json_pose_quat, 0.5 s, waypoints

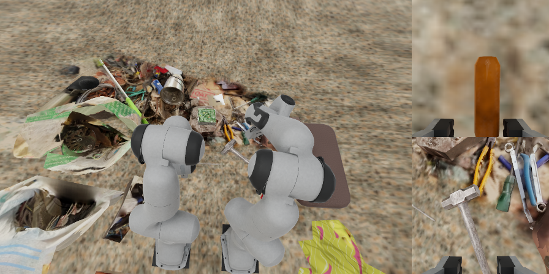R 476 -226 199, -8 25 -97, 53 -81 -25, 28. L 367 142 21, 0 -1 -100, 100 5 0, 40. Camera -118 13 1224, 48 2 -88, 7 -100 1
{"right": {"position": [0.476, -0.226, 0.199], "rotation": [0.131, -0.951, -0.279, 0.005], "gripper": 0.028}, "left": {"position": [0.367, 0.142, 0.021], "rotation": [0.002, 0.688, 0.725, -0.003], "gripper": 0.040}}

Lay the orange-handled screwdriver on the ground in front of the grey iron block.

{"right": {"rotation": [0.132, -0.951, -0.279, 0.005]}, "left": {"position": [0.372, 0.143, 0.016], "rotation": [0.003, 0.693, 0.721, -0.003], "gripper": 0.018}}
